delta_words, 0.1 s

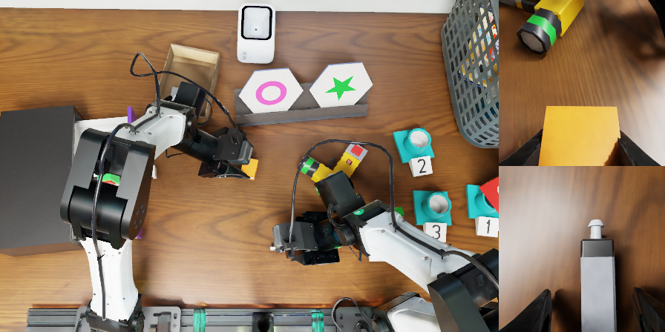R 111 883 128, -52 85 -9, -14 2 99, 49. L 7 850 292, 80 57 -21, -25 -1 -97, 39. Camera 900, 2 94 33, 100 -2 0

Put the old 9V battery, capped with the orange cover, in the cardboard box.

R right 0 tipaway 0 close 41 L close 39
